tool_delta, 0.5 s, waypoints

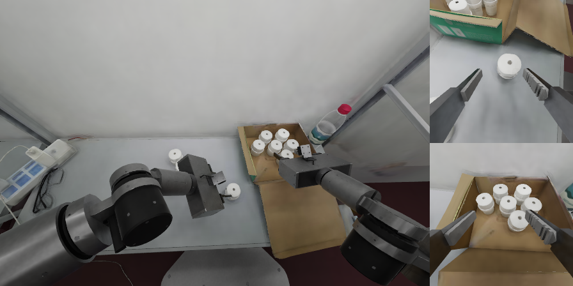R 250 453 253, -14 65 75, 98 1 18, 67. L 46 492 157, 61 76 22, 35 -1 -94, 59. Camera 584, 3 84 54, 100 -4 0

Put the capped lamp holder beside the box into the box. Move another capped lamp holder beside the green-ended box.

R455365476538498467499 L462410466498484504501
